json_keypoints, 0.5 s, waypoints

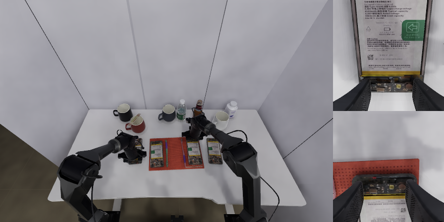R 415 -124 25, 13 1 -99, 1 -100 -1, 46. L 278 205 20, 0 0 -100, 11 -99 0, 47. Camera -87 7 853, 66 3 -75, 2 -100 -2
{"right": {"points": [399.6, -125.3, 144.1, 414.5, -90.4, 25.6, 415.4, -156.7, 24.7]}, "left": {"points": [277.3, 204.9, 139.7, 281.4, 172.1, 19.6, 273.9, 238.3, 19.8]}}

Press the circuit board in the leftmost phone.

{"right": {"points": [399.7, -126.1, 157.1, 414.6, -86.1, 38.6, 415.6, -162.7, 37.7]}, "left": {"points": [276.9, 205.0, 152.5, 281.8, 164.8, 32.4, 272.5, 245.9, 32.6]}}
